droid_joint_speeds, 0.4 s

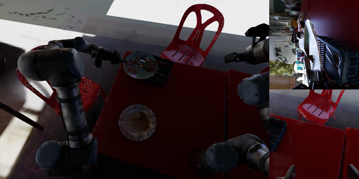R joints -72 -54 -113 -77 81 17, 378 -447 412, 46 -2 -89, -2 -100 1, 87. L joints -83 -130 -85 -111 25 -122, 602 82 128, -23 -94 -24, 6 24 -97, 3. Camera -103 -2 997, 49 1 -87, 1 -100 0

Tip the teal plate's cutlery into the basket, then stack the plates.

[0.00, 0.00, 0.00, 0.00, 0.00, 0.00, 0.00, 0.06, -0.02, 0.00, 0.01, 0.01, 0.01, 1.00]
